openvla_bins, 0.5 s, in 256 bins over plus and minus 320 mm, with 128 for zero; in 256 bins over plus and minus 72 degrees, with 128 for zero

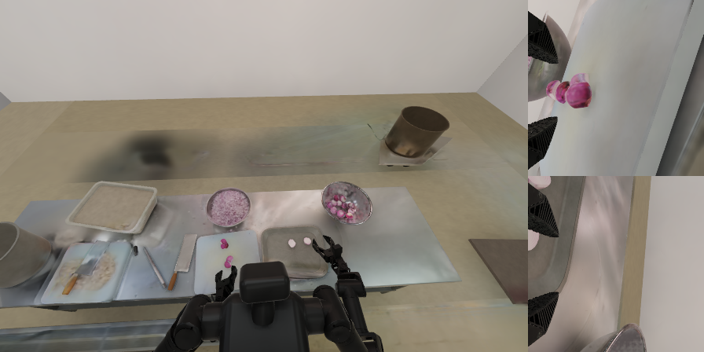R 345 390 1264, -28 -46 84, 95 -23 19, 65. L -219 543 1177, -10 -27 96, -92 40 1, 63. Camera 1346, 1 -62 -78

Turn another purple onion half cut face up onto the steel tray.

128 128 128 128 128 128 177 125 129 144 128 128 128 167
